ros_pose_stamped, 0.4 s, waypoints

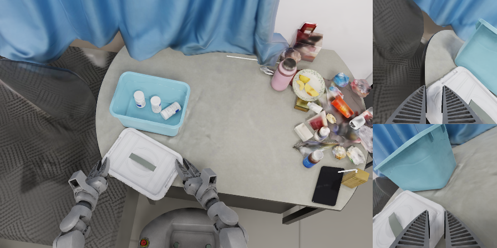R 445 77 32, 75 52 -41, 29 -82 -50, 31. L 427 404 30, 84 -5 -53, 25 -85 47, 32. Camera 38 56 1375, 40 1 -92, 5 -100 2
right_pose: {position: {x: 0.4452, y: 0.0769, z: 0.0318}, orientation: {x: -0.839, y: -0.012, z: -0.452, w: 0.302}}
right_gripper: {position: 0.0305}
left_pose: {position: {x: 0.4274, y: 0.4039, z: 0.0298}, orientation: {x: 0.844, y: 0.232, z: 0.458, w: 0.153}}
left_gripper: {position: 0.0322}

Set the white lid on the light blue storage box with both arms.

right_pose: {position: {x: 0.4432, y: 0.0796, z: 0.0297}, orientation: {x: -0.839, y: -0.013, z: -0.449, w: 0.308}}
right_gripper: {position: 0.0243}
left_pose: {position: {x: 0.4268, y: 0.3971, z: 0.0280}, orientation: {x: 0.846, y: 0.227, z: 0.456, w: 0.161}}
left_gripper: {position: 0.0267}
